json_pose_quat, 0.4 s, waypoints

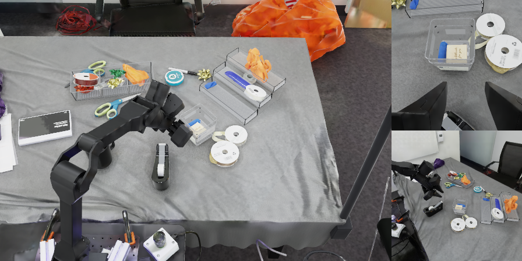R 441 -260 195, 50 -41 -77, -71 -69 -10, 36. Camera -362 -348 1176, 62 2 -78, 2 -100 -1
{"arm": {"position": [0.441, -0.260, 0.195], "rotation": [0.091, 0.859, -0.381, 0.330], "gripper": 0.036}}

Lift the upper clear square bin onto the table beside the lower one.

{"arm": {"position": [0.458, -0.303, 0.166], "rotation": [0.099, 0.847, -0.413, 0.320], "gripper": 0.040}}
